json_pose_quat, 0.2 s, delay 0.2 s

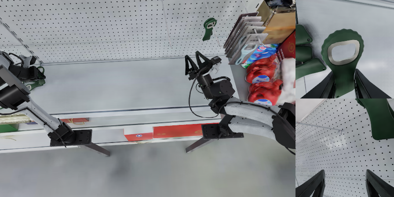R 263 -210 308, 85 40 34, 49 -83 -25, 61. L 332 583 75, 27 -27 -92, 2 -96 29, 30. Camera -187 -3 928, 39 -1 -92, -4 -100 -1
{"right": {"position": [0.263, -0.210, 0.308], "rotation": [0.284, -0.572, -0.048, -0.768], "gripper": 0.061}, "left": {"position": [0.332, 0.583, 0.075], "rotation": [0.142, 0.981, 0.030, 0.132], "gripper": 0.030}}

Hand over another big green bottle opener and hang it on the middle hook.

{"right": {"position": [0.257, -0.180, 0.301], "rotation": [0.356, -0.604, -0.019, -0.713], "gripper": 0.062}, "left": {"position": [0.359, 0.522, 0.103], "rotation": [0.213, 0.958, 0.053, 0.185], "gripper": 0.000}}
